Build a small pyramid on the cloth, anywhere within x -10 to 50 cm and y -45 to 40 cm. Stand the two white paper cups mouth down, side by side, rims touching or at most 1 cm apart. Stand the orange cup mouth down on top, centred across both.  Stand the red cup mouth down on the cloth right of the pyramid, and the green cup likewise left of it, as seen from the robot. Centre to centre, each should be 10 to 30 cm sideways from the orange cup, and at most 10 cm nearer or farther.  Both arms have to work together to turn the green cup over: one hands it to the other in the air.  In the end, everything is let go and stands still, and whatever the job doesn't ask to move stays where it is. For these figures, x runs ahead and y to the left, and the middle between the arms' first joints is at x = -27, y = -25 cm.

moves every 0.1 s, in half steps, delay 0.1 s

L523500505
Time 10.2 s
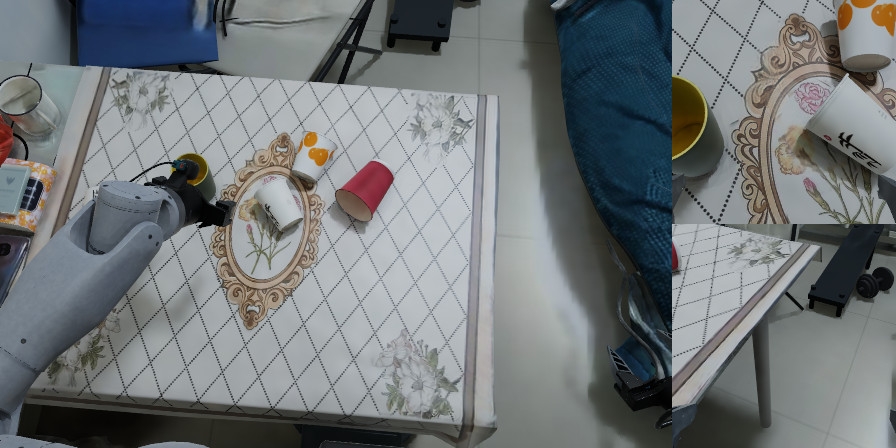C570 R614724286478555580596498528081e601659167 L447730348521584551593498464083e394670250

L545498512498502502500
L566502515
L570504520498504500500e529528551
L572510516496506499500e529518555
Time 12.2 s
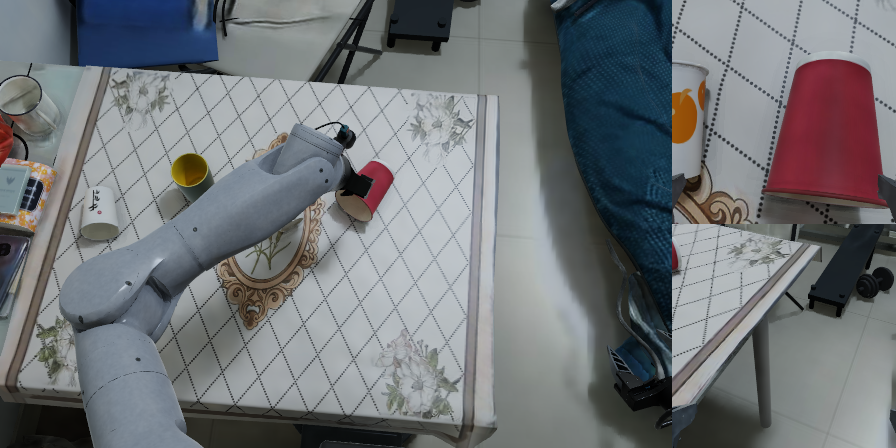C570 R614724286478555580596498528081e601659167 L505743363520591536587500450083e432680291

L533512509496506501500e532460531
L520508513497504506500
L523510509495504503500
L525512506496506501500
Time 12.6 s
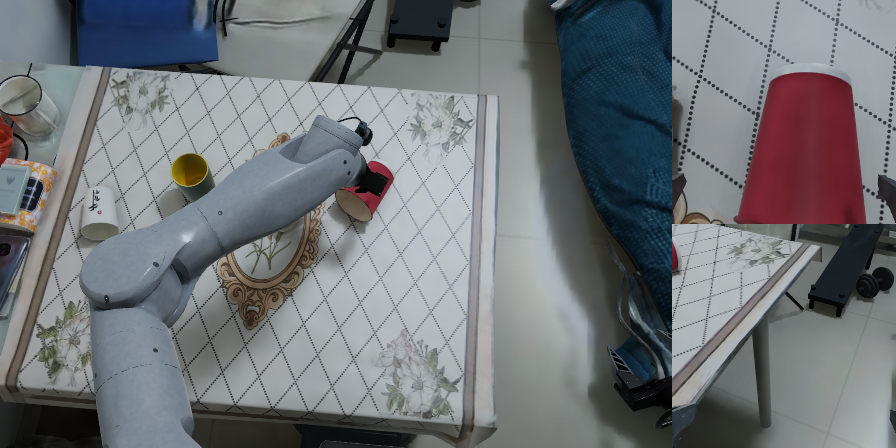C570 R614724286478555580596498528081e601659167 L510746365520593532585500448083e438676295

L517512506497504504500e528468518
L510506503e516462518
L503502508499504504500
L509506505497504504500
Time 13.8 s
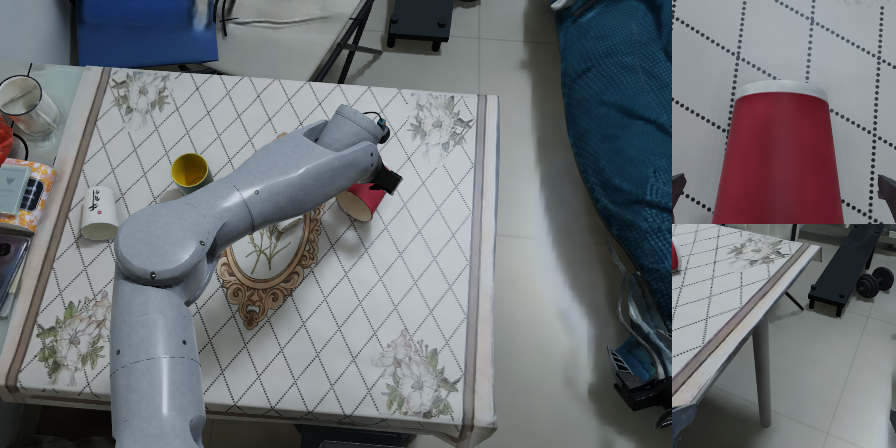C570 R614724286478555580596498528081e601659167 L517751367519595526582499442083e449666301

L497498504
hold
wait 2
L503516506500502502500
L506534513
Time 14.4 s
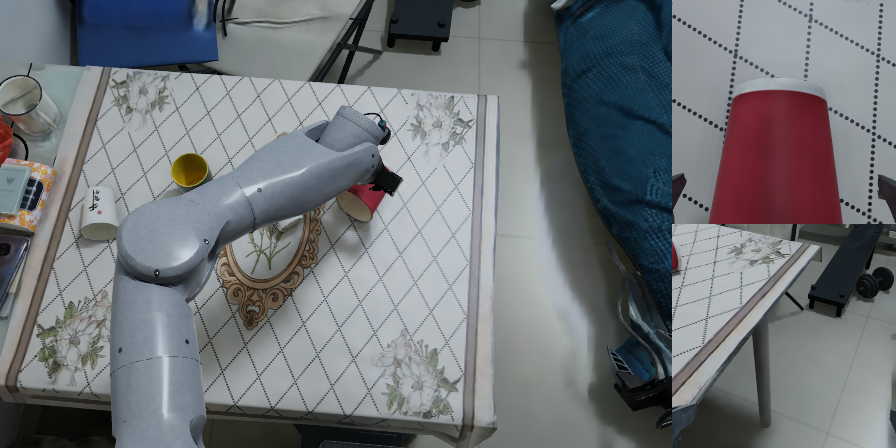C570 R614724286478555580596498528081e601659167 L517751367519595526582500442083e449665302

L507542511498504500500
L505540509498504500500
L503534508e532500502
L505530505500502502500e532498502
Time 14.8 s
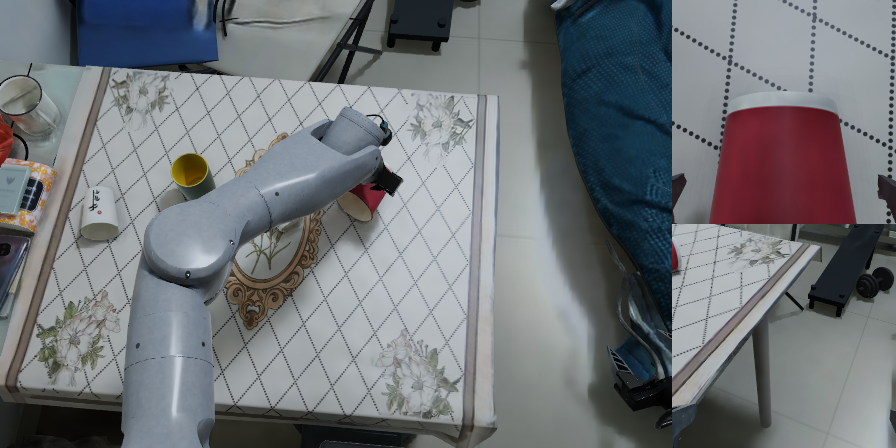C570 R614724286478555580596498528081e601659167 L519759369520595525580499440083e456668302

L501524508
L503522508
L502516502
L502514500
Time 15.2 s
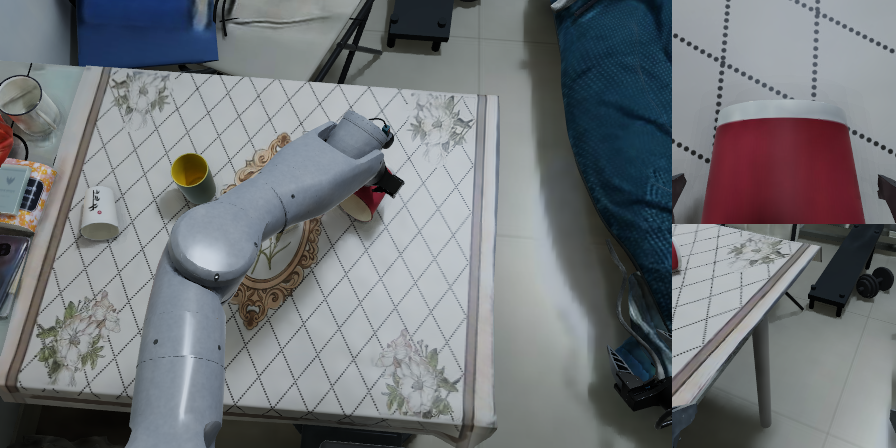C570 R614724286478555580596498528081e601659167 L519763371519595525579500439083e461668302

L504514503
L502514500
L502512500
L502512502e514496500
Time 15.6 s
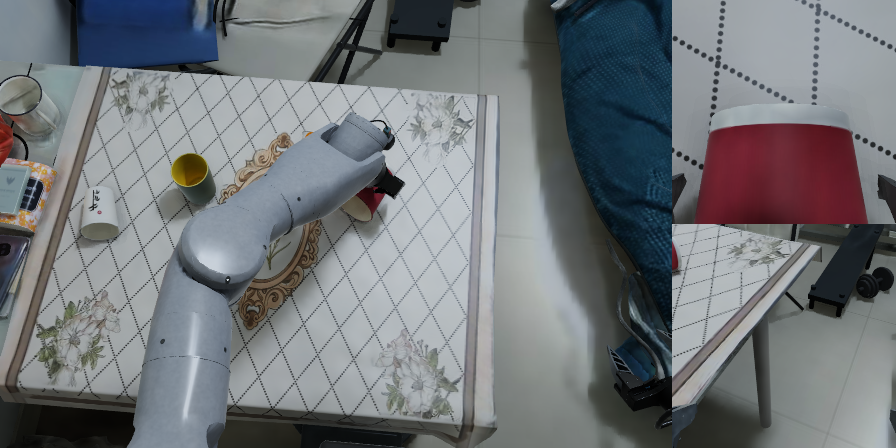C570 R614724286478555580596498528081e601659167 L520765372519595525579500439083e464670301

L502510500e512494500
L497508504
L501510504
L502508500
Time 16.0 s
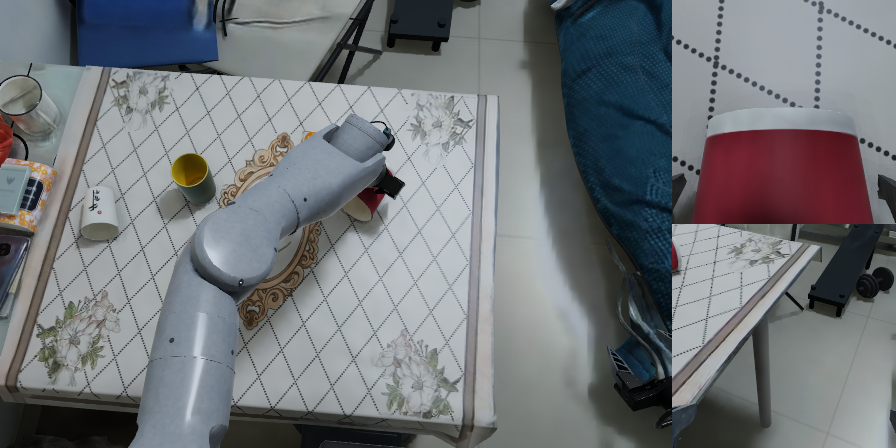C570 R614724286478555580596498528081e601659167 L520767372519595525580500439083e466670301

L500504498
hold
hold
L500502500500500500494
L500502500500500500494
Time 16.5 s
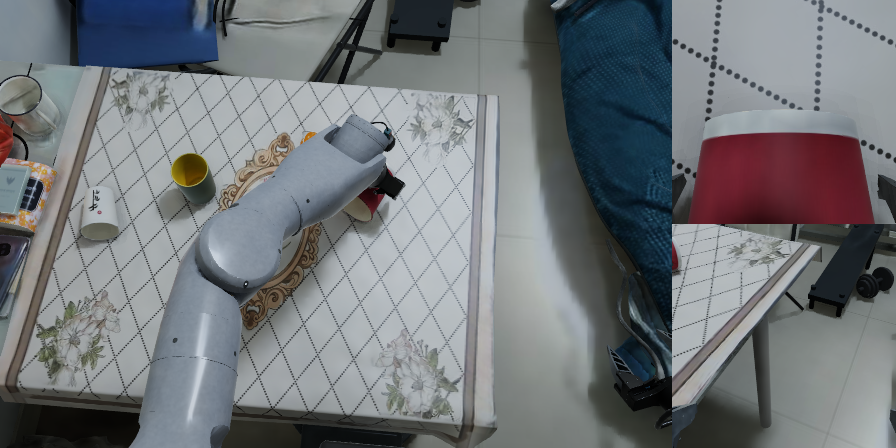C570 R614724286478555580596498528081e601659167 L521768372519595525580500439082e467671301

L500502498500500500488
L500502498500500500488
L500500498500500500488
L500500500500500500488
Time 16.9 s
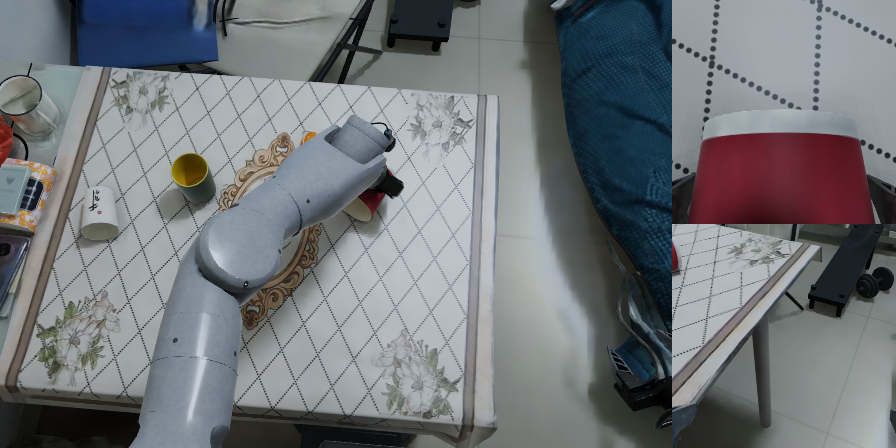C570 R614724286478555580596498528081e601659167 L521768372519595525579500439072e467671301

L500500500500500500494
L498500500500500500494
L497494492500504500494
L497486481500510500504
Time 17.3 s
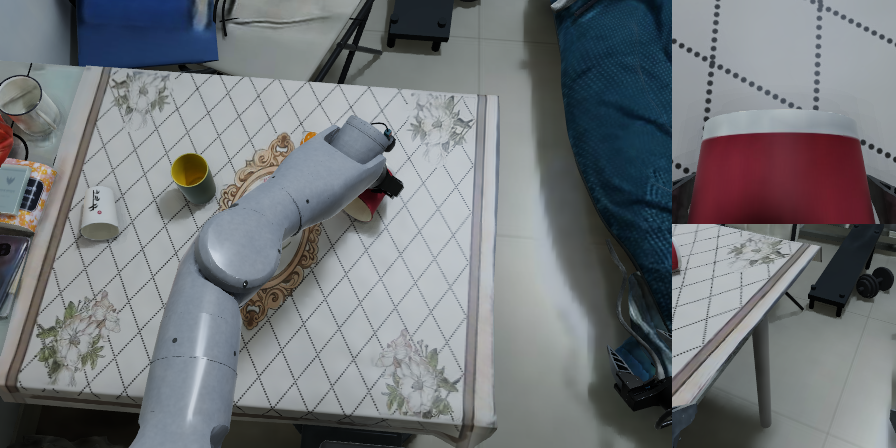C570 R614724286478555580596498528081e601659167 L521768372519595525579500439072e467671301

L495486477500520500500
L493488479502530500500
L491492477500534500500
L489494476500536500500
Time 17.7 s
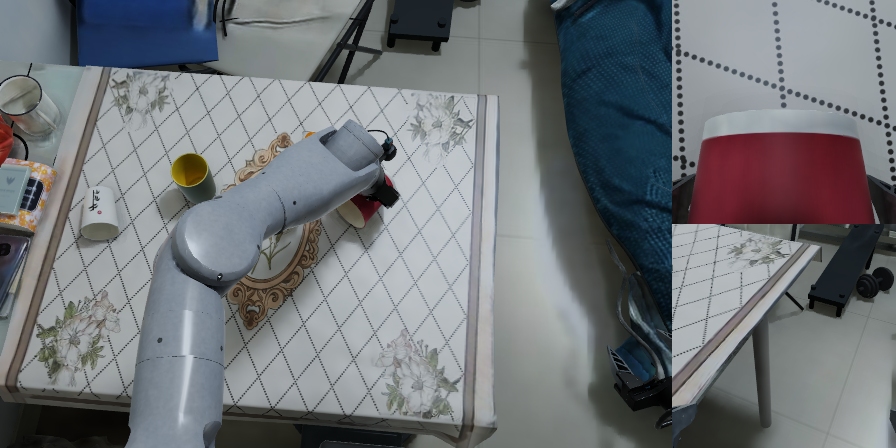C570 R614724286478555580596498528081e601659167 L520766366523595521567500426072e461666302

L489496478502538500500
L489496476500536500500
L491496477500536502500
L491496477502538502500
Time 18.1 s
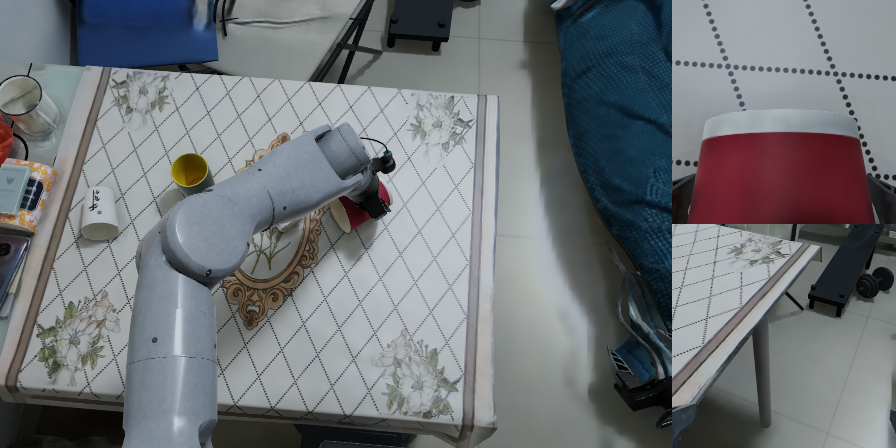C570 R614724286478555580596498528081e601659167 L519766361529595514545499410072e458662303

L491498475502538500500
L491498475500536500500
L489500476500536502500
L491500477500536502500
